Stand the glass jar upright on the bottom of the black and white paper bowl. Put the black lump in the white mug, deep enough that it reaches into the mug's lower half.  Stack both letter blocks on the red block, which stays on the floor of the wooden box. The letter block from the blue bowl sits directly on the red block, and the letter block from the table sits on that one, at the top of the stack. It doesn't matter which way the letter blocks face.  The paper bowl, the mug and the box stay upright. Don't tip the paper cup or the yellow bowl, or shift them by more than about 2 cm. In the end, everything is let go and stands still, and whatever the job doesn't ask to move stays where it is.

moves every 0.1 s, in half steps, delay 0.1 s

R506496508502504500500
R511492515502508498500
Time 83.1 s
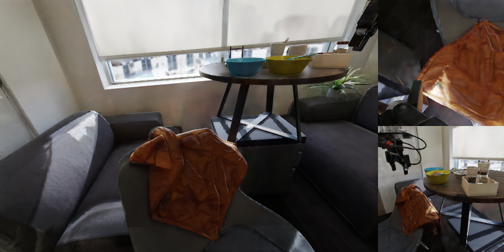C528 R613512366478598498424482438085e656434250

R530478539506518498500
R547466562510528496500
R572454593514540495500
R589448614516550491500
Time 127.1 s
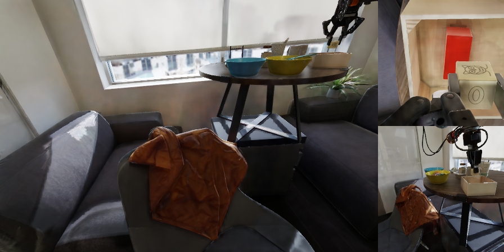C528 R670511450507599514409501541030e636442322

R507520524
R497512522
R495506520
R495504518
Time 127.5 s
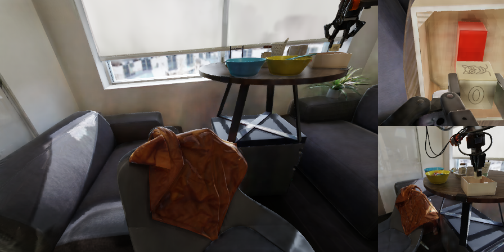C528 R672513451507599514409501542030e637444325

R495506518
R495506518
R499506514
R502506510
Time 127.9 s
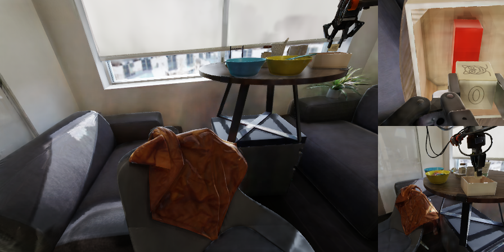C528 R671514452506599514409499542030e637445326

R500502506
hold
hold
hold
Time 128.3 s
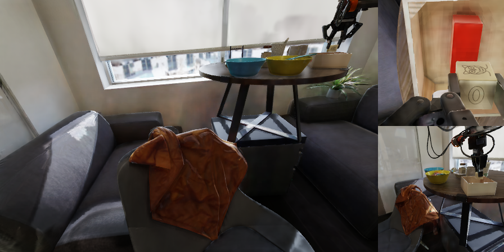C528 R671514453506599515409500541030e636446327

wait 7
R498510492
R497518486
R497532484
R497542484
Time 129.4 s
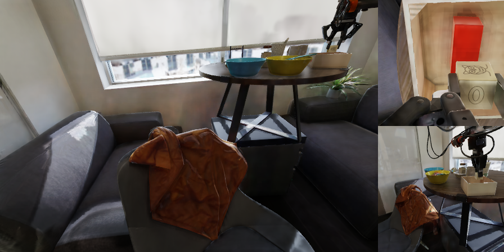C528 R671516453506599514409500541030e636446327

R497540488
R496532490
R496522492
R496514494
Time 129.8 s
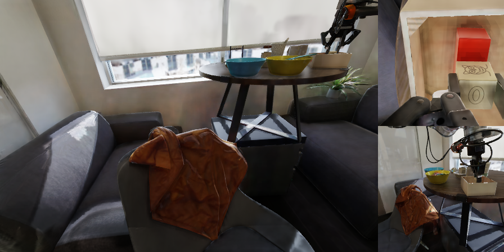C528 R671522452506599513409500541030e636446327

R496506494
R496502494
R496500496
R496498496
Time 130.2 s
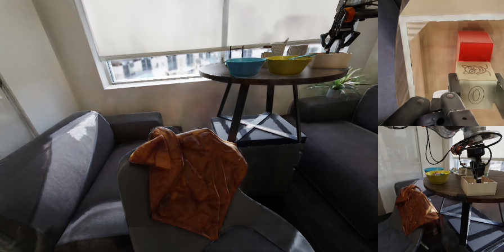C528 R671523452506599513409500541030e636446327

R496498496
R496498494
R496498494
R496498496
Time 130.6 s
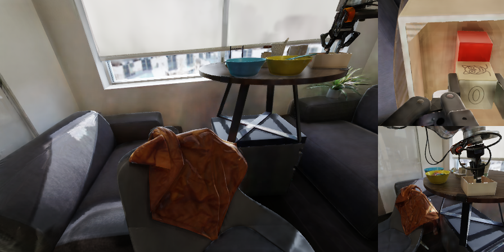C528 R671523451506599514409500541030e636445326

hold
hold
hold
hold
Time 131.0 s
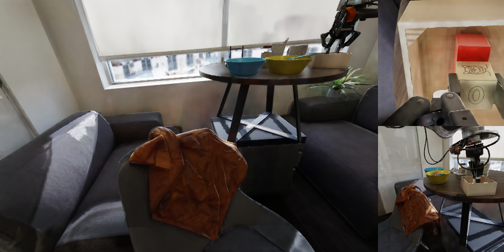C528 R671522451506599515409499541030e636444325

hold
R502500502500500498515
R502500502500500498515
R502500502500500498515
R502502500498500498507
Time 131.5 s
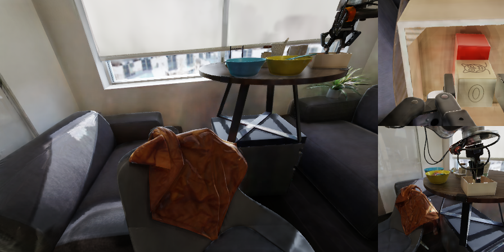C528 R670522451506599515409499541045e636444325

hold
hold
hold
hold
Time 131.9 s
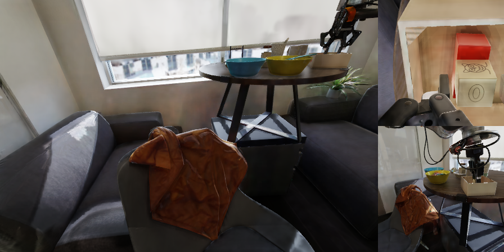C528 R671522451506599515409500541044e636444325

hold
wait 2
R500490500
R498476498
R498454496
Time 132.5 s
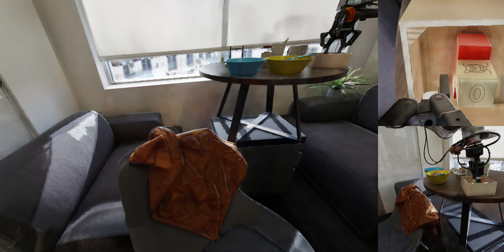C528 R671522451507599514408500540044e636444325

R496436492500500502500
R494410492504490502500
R494392492506482502500
R476366497510470502500
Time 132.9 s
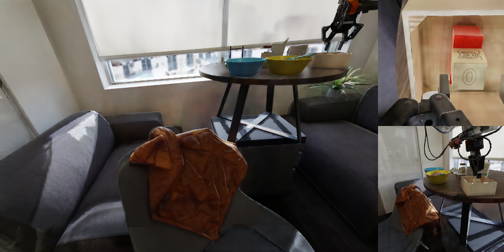C528 R670512451506599516407500537044e636443323

R460348502512462505500
R423358516514456505509
R393374529514452507509
R360414546516450507506
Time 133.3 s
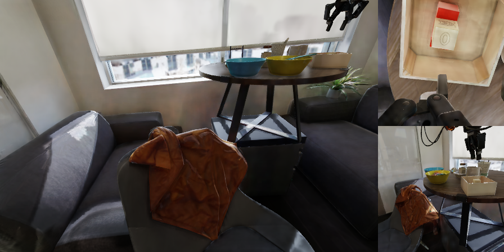C528 R661491453502597523402498518054e635441320

R341448557516448507500
R331476564514448507500
R328492572516448507500
R330500582518448505500
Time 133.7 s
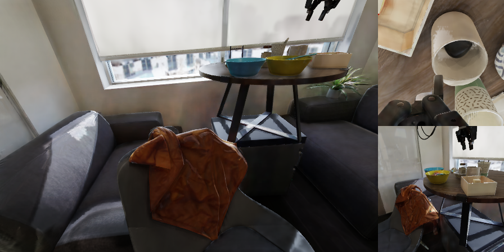C528 R635484459493595529400495492053e632442322

R332504586520448505500
R336520587520448505500
R338534587520450507500
R350564583520450507500
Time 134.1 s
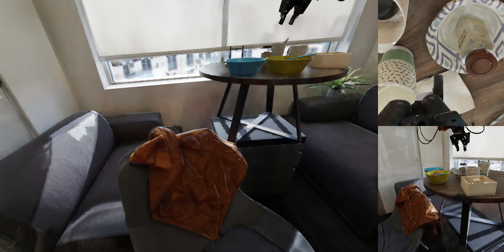C528 R609487469484593533406495466053e627447328

R360588580522450507500
R385606569520452507500
R405614558520454507500
R432602545518462507500
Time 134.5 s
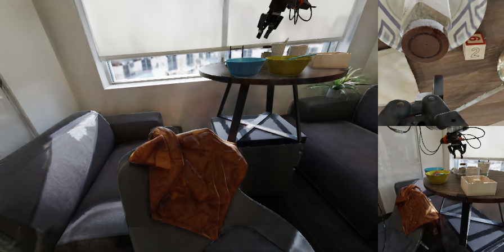C528 R589503478474590535417497444053e623454335

R452590534516468507500
R471560523512476507500
R483536515510482506500
R491512512508490504500
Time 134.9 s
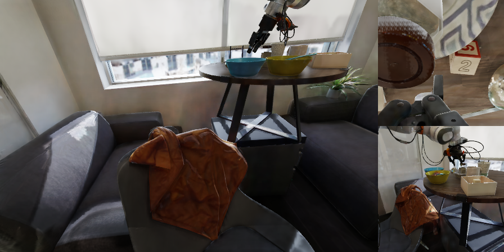C528 R582517481468588535426500433053e622459339

R496500508506494504500
R498496506504496506500
R498496506504498506500
R498496506504498506500
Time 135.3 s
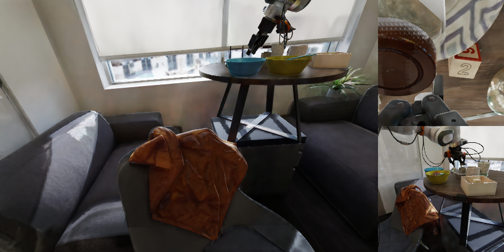C528 R582517481468588535427500432053e622460339

R498496506504498506500
R500496506
R502500504
hold
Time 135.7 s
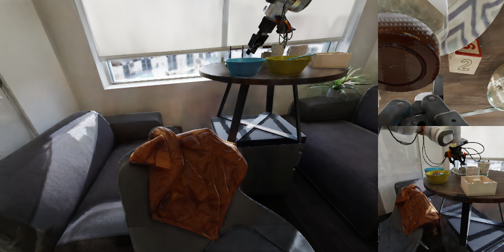C528 R582516482465587536428500431053e622460339

hold
hold
hold
hold
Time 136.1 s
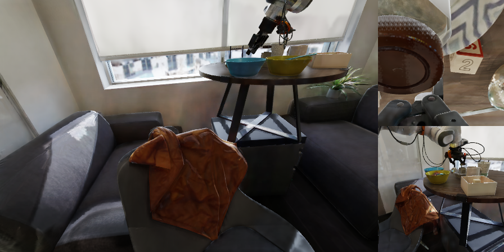C528 R582517482465586536428499431053e622460340

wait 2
R496506504498500498494
R492512506498500496494
R483534515496500496495
R473552523494500494500
R471562531496502494500
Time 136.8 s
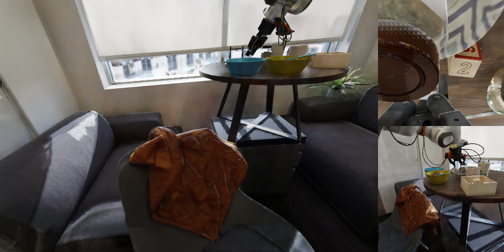C528 R580520483465587535428499430046e621462341

R472566535496502494500
R481552531498504494500
R489534528498504494500
R495514522500506494500
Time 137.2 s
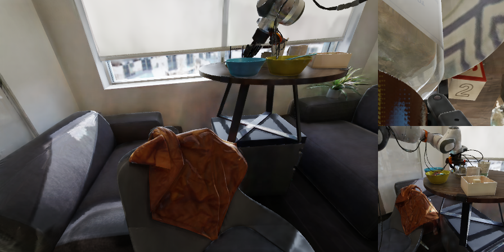C528 R576530485465588533429498430046e620468345

R499502516500506494500
R501496512500506494500
R502496510500506494500
R502498508498504494500
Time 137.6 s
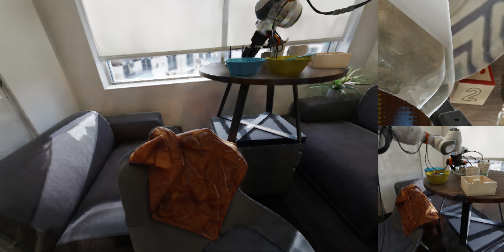C528 R576530487465587534429498430046e619471346

R502500508498504494500
R502502504
hold
hold
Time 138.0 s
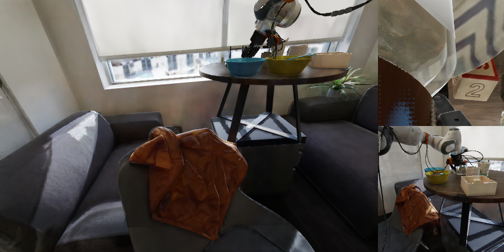C528 R576530488467588534428500431046e619472346

hold
hold
hold
hold
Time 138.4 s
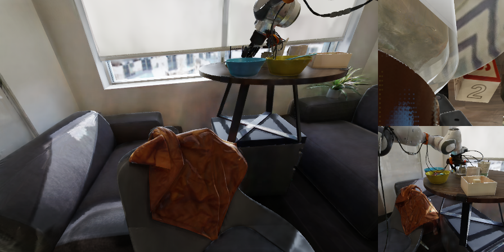C528 R576530488468588534428500431046e618473347

hold
hold
R500500498500500502460
R500500498500500502460
R500500498500500502460
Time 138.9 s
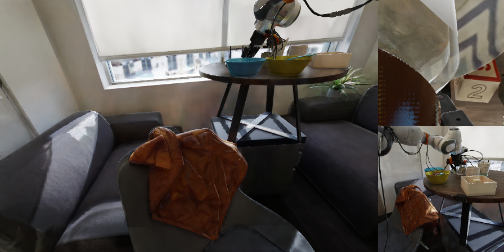C528 R576530488468589534428500431033e618473347

R500500498500500502467
R500500498500500502471
R500500498500500502471
R500500498500500502471
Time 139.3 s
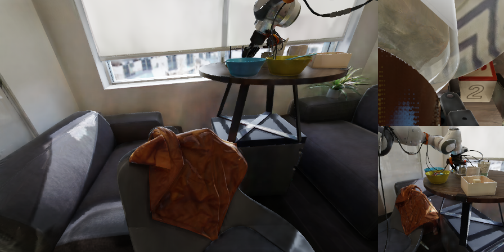C528 R576530488468588534427500431030e619473347

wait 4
R500490496
R500482496
R502462492
R504444490
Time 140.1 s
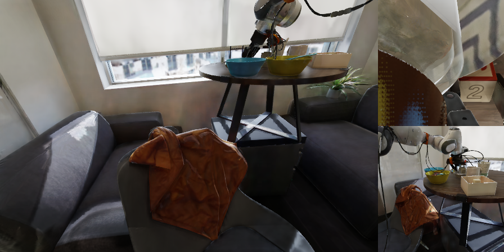C528 R577529488467588534427500431030e619472346

R505428488502498500490
R505420486502496500490
R511400482506492500490
R517384481508488500490
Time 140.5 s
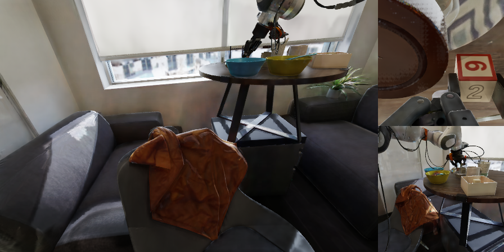C528 R578518488467587536427501431030e620468345

R541374472506484500490
R562370465504480500490
R592386454500480498490
R615406447496478498490
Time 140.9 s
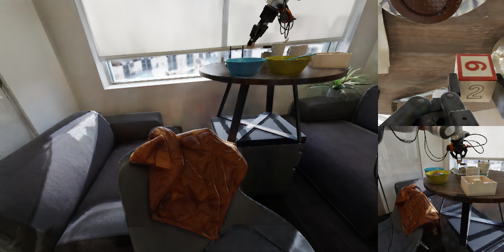C528 R586500484464586537432503427030e625462341

R635438440492478498490
R645464435488478497490
R651484433490478498490
R651494431494478500490
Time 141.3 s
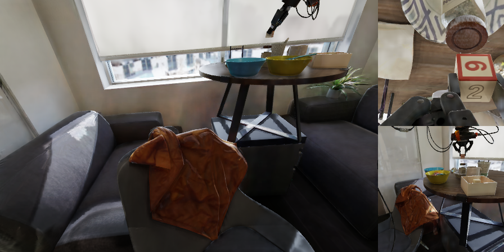C528 R609493476463588530438500421030e633456337

R649496431498476500490
R650496427500476500490
R648494425500476500490
R648494425500478500490
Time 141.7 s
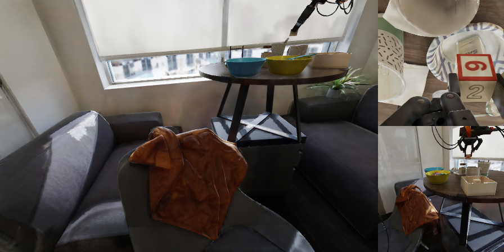C528 R635493467461589525446500416030e643452333

R646502427500478502490
R645510431502478502490
R629532442502482500490
R610548451502486500490
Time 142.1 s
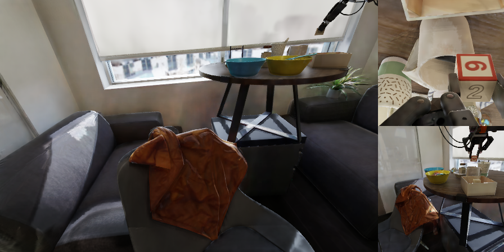C528 R659495457458588521454499411030e650450329

R572560465500490500490
R541564476500494500490
R517550489
R506536498
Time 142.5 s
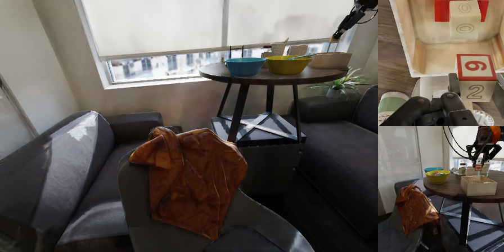C528 R668506452457588518456497410030e654450328

R504514500506498498490
R502500502506498498490
R502490502506498498490
R504486502506498496490
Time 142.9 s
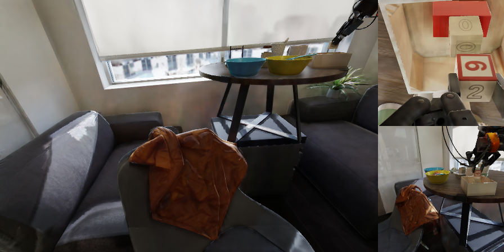C528 R668510452456588518457497410030e654450327

R504488504504498496490
R504490504
R504492504
R504496504
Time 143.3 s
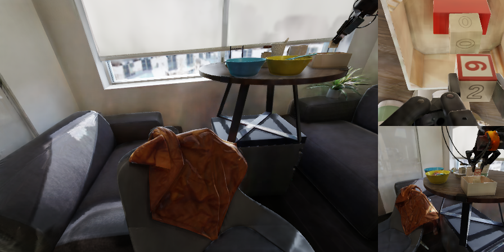C528 R669508452457588519457499410030e653449327

hold
hold
hold
hold
